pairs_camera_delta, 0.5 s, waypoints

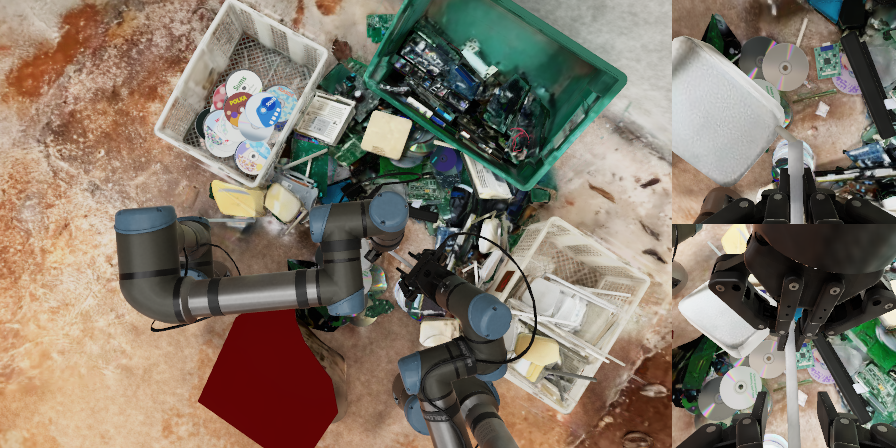R 177 99 1087, -38 -27 88, 61 -79 2, 44. L 122 58 1118, 6 25 97, 64 -75 16, 12. Camera 1482, -1 -4 -100

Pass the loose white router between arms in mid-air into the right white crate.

R: position x=-1 y=-2 z=+4 rotation rx=-0.1 ry=+0.0 rz=+0.1 grip=-40 | L: position x=+0 y=+0 z=+0 rotation rx=+0.0 ry=-0.1 rz=+0.1 grip=-12
